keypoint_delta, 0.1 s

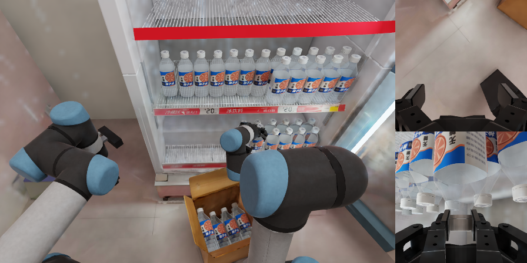R 268 705 656, 58 48 66, -76 3 65, 23. L -325 626 369, 0 100 -2, 77 -1 -64, 85. Camera 1216, -2 74 67, 100 2 0

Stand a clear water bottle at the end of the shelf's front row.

R510531503492494510529491482
